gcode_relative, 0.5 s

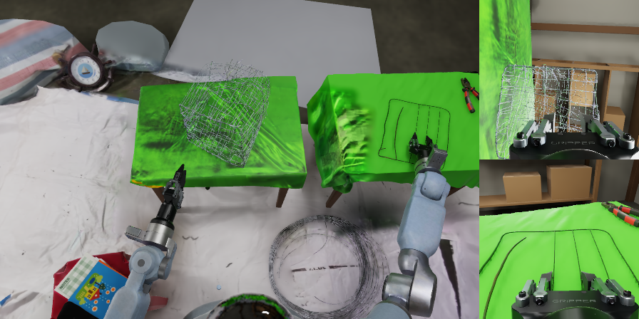R 716 -646 31, 85 -27 -46, -30 -95 0, 42. L 506 188 196, 97 -24 -10, 12 4 99, 36. Camera 64 11 1231, 42 1 -91, 0 -100 0

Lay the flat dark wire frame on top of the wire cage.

T1 G91 G1 X-5.1 Y28.1 Z76.8 A0.1 B0.5 C1.2 S0.0
T2 G91 G1 X0.0 Y0.0 Z0.0 A0.0 B0.0 C0.0 S36.1
